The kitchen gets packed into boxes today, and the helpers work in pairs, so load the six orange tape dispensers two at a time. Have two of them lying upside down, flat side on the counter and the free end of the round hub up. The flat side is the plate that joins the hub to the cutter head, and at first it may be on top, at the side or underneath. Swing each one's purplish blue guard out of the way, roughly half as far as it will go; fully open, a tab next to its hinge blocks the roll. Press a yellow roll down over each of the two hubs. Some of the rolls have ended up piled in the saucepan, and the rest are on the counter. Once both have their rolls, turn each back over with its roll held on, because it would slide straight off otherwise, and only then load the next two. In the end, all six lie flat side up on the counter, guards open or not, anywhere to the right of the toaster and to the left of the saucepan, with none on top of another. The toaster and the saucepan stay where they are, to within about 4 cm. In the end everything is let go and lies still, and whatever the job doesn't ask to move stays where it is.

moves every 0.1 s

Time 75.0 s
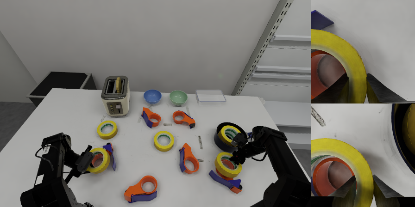C546 R603689336468594510572517567022 L429688315537593501463516409021

R500502493510500495490 L502499508490499505490
R501502496514500494490 L501499506486499508490
R502502499512499495490 L499502502488498507490
R503503502509499496490 L498505500492498505490
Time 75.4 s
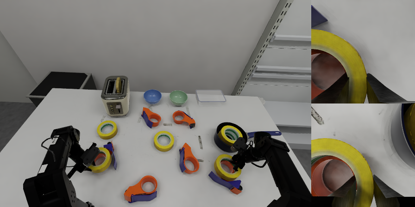C546 R603689335473594523572504569022 L429688316531595489462501408021

R502503501504500498490 L498504500496498502490
L498501501
L498499502
L499499502
L499500502
L499499502
L499499502
L499499502
L499499502
L499500502
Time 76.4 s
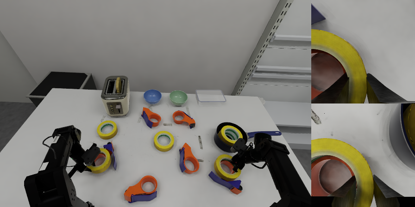C546 R603690335475593526572500569022 L429689316529595486463497407021

hold
hold
hold
R500500500500500499529 L499500501500500501530
R500500500500500499529 L499500501500500501530
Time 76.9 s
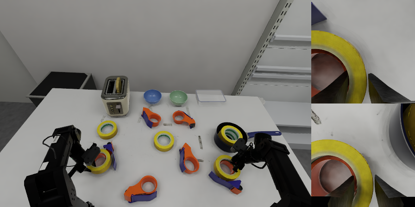C546 R603690335475593526573500569026 L429689316529595486463497407026

R501501500500500499523 L499500500500500500524
R501502500500499500506 L499500500500500500506
hold
hold
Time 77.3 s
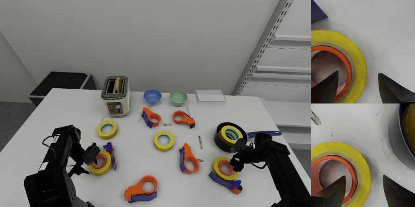C546 R603689335475593527573500569049 L429689316529595486463498407050

hold
hold
hold
hold
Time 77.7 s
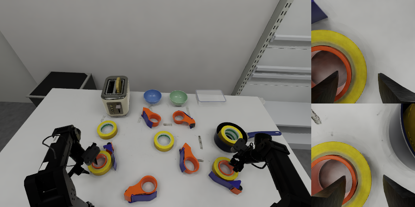C546 R603690335474593527572500569049 L429689316529595486463498407050

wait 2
L500500500504501508500
L499499500507502515500
L498498502509503520500
L496499503510502521500
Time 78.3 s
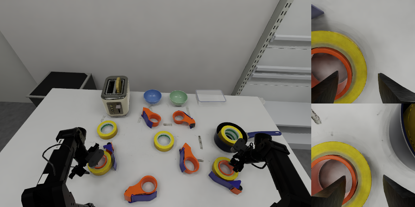C546 R603690335474593527572500569049 L429688316511599494459499409050

L496512503507500516500
L496523502505499510500
L497525503503499505500
L498518504503499502500
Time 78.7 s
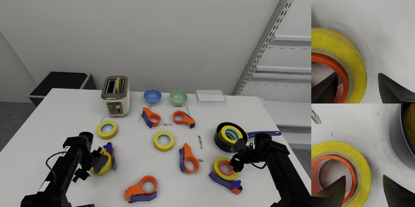C546 R603690335474593527572500569049 L428694316501600498459498409050

L498510504502499501460
L499505503501499501460
L499502502501499501464
L499501501501499501473
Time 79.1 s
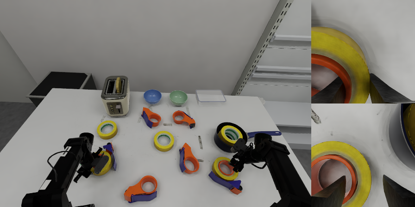C546 R603690335475593527572500569049 L428696317500600499459499409027

L499501501501500501474
L499501501501500501474
L501487502502500500490
L503472502502501499490
L504469503503502499490
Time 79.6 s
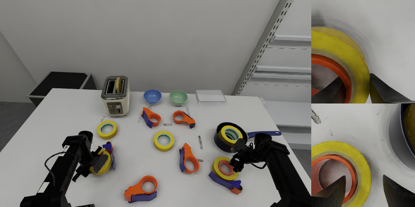C546 R603690335475593527572500569049 L428691316500600498459499409027

L515473507508506494490
L527477508511510489490
L534479511515513485490
L535481513516514484490
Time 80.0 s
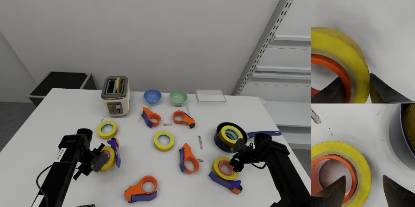C546 R603690335475593527572500569049 L437684318513599508449514415027

R496485501501499501500 L532483513515513485490
R492470501502498502500 L531484513514512486490
R491470501503497503500 L524487512512509489490
R479476500506493507500 L526486512513510488490
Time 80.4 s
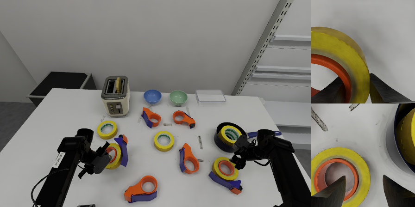C546 R601682336472592529570499571049 L446680320528594517442531425027

R469479501509489511500 L530484512514511486490
R475483502507491509500 L525487510512509488490
R474483503508491510500 L526486510512509487490
R469480503510489511500 L530484511513511486490
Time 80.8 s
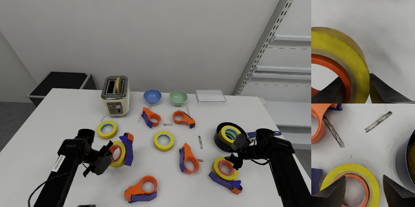C546 R592676337459585534561498579049 L453677322541588523439545435027

R475483503509491509500 L526485510512509488490
R475484503509491509500 L527483510513510487490
R470482503510489510500 L530482511514511486490
R475484502508492509500 L526484510512509487490
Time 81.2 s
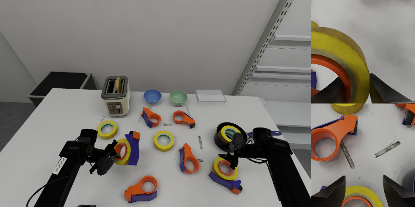C546 R582670338446576537552495585049 L462673324554580527439559447027

R475483502509491510500 L527482509512510486490
R470481503510489511500 L530481509514512485490
R476484502508491509500 L526482508512510487490
R475483502509491509500 L527480508513510486490
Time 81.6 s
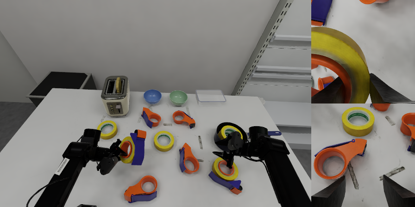C546 R573664339434565538543491590049 L469670326565570528441571460027

R470480502510489511500 L530478509514512485490
R476483502508492509500 L525480507511510487490
R476483502509492509500 L527479507512511486490
R471480502510489511500 L530479507513512484490
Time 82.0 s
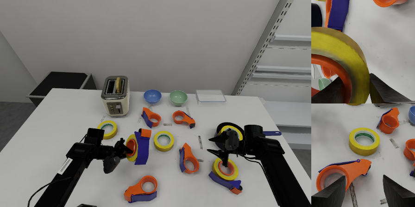C546 R566660340426556537535485593049 L476667328574561528445579472027

R477483501508491510500 L525480505511510486490
R476482501508491510500 L526477505512511485490
R471480502510490511500 L530477506513512484490
R477483501508492509500 L524479504511510487490
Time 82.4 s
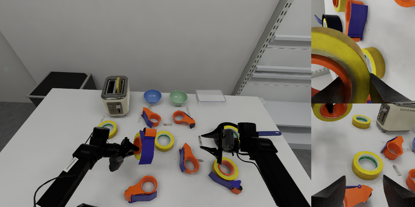C546 R555653341415542532525477594049 L485664330585547525455588487027

R477483502508492509500 L524476504512511486490
R472480502509489511500 L528476504513513485490
R478483501507491509500 L523479502511511487490
R478483501507491509500 L524477501512511487490
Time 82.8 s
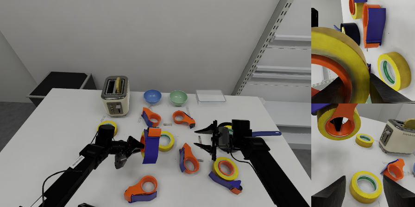C546 R546647342407528526516469594049 L493660332593533519466594503027

R472480501509489510500 L527476503513513485490
R478484500507492508500 L521479502511510488490
R480484500507492508500 L519478500511510488490
R479484501507492509500 L520479500511510488490
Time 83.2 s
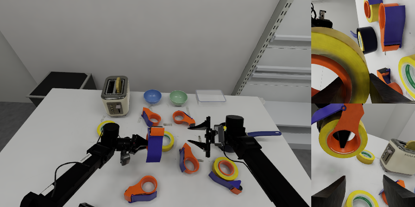C546 R537641342403516517510461591049 L501656334597519512479597515027

R478484500507491509500 L521480500512510488490
R487489500504495505500 L513482499509507492490
R489491500503496504500 L510483499508506493490
R489492500503496504500 L510485499507506494490
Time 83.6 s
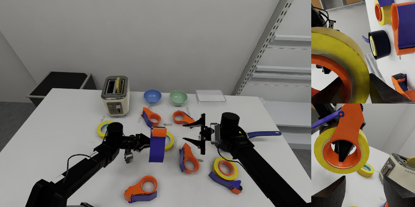C546 R531637343401508511506455589049 L506654335599511505488597522027

R489491500504495505500 L511485500508506493490
R491493500503496504500 L509484500508505494490
R492494500502496503500 L508484500507504494490
R492494500502497503500 L507484500507503495490
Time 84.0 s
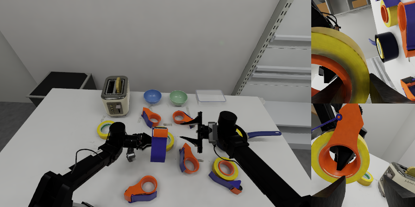C546 R528635343400504507504451587049 L509652335600506500494596527027

R492494500502497503500 L507485500507503495490
R493493499502497503500 L507485500507503495490
R495496500 L505487500506503495490
R497498500 L503487500505502496490
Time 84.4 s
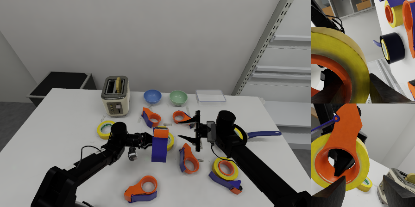C546 R526634343400501504503449586049 L511651335600503497498596530027

L501488500504501497490
L501489500504500498490
L501490500503500498490
L501490500503499498490
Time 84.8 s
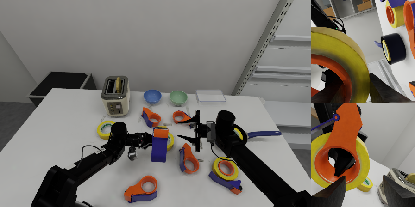C546 R526634343400501504503450586049 L511651335600502496499596529027

L501490500504499498490
L501490500504499498490
L501490501504499498490
L501490501504499498490
L501491501504499498490
L501491501504499498490
L501490501504499498490
L501490501504499498490
R488503501497500500500 L501490501504499498490
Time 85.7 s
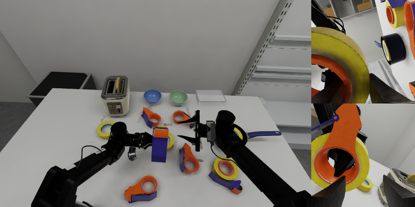C546 R525634343400500503503450587049 L511651335600502496499596529027

R477506501494499499500 L501490501504499498490
R482505502495500499500 L501490501504499498490
R485504503496501500500 L500491501503500498490
R483503502497501500500 L500494500
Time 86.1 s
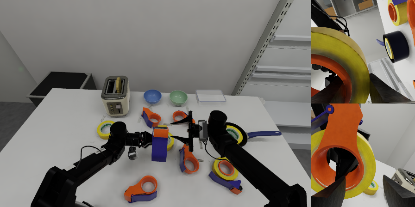C546 R518636343400501502501455590049 L512649335600501497500595532027

R484502502 L500498500
R487500503
R489500502
R490501501
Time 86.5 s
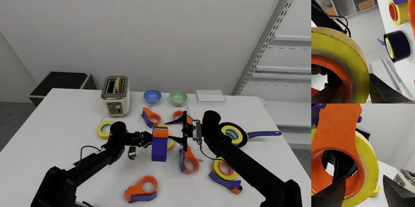C546 R512636343400502502501456590049 L512649335600501497500595532027

R492500502
R492500502
R495500502
R495500502
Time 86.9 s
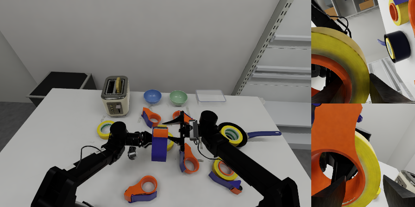C546 R510636343400502502501456590049 L512648335600501497501595532027

R494500502
R495500501
R498500501499500500460
R499500501499500500460
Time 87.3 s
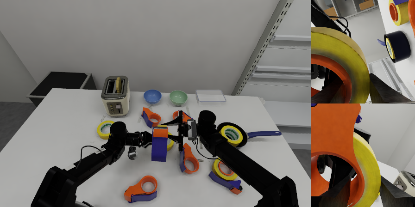C546 R508636343400502502501458591034 L512649335600501497501595533027

R500501501500501500463
R500502501502500500469
R500502501502500500470
R500502500502500500470
hold
hold
R500502501
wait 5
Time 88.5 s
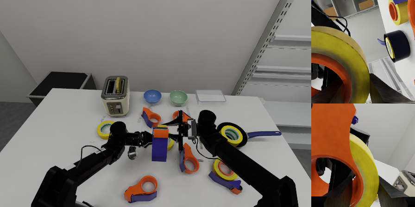C546 R508636343400501502501459591031 L511649335600501497500595533027

hold
L500500499500500500523
L500500499500500500523
R500502501499501499471 L500499499501500500518
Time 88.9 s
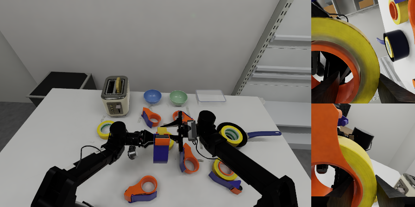C546 R508636342400501499499455589027 L511649336600501498500595531047

R501499504497503499473
R501498504497503500473
R501498504497503500473 L500500499503501500500
R501498504497503500490 L500500499503501500500
R508498504497503500490 L489500499
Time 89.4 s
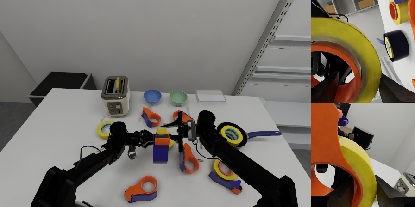C546 R508636342400501500499455589027 L511648336600501498500595530050

R515498503497503500490 L478500499
R522503500494505497490 L472501498500500500500
R525508495491506493490 L472502498497499499500
R520510486488507490490 L481506500488495499500
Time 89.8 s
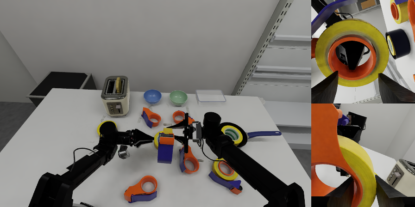C546 R516640343401509509505460591027 L502646335600499498502595530050

R516509479488507488490 L489507501481493499500
R514512478486509487490 L494505501479492498500
R513514478485510487490 L494506504478490498500
R513513477485509487490 L494506504478490498500
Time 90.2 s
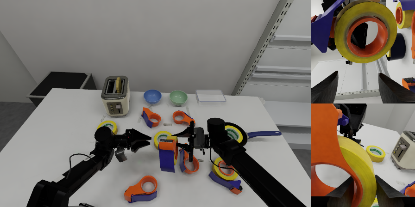C546 R522648337407530520512472595027 L499645333600496505503600509050

R513512478486509488490 L494507505477490498500
R513511477486509489490 L493508505476490498500
R512508478486510489490 L493509505476490498500
R511509477485510490490 L493509505477490499500
